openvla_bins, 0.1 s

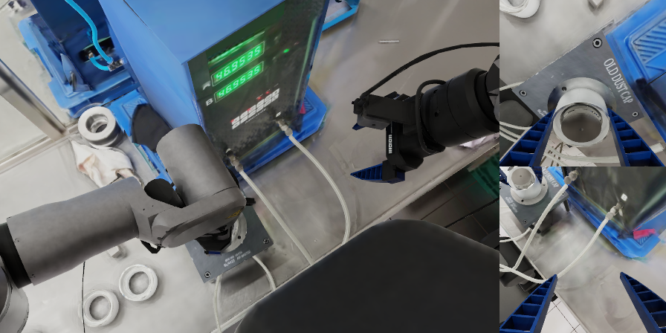R 195 -29 708, -50 23 84, 12 -93 34, 85. L -56 109 749, 0 33 94, 2 -94 33, 68. Camera 860, 0 -34 -94

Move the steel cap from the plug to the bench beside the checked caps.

128 128 128 128 128 128 215 128 128 128 128 115 90 154
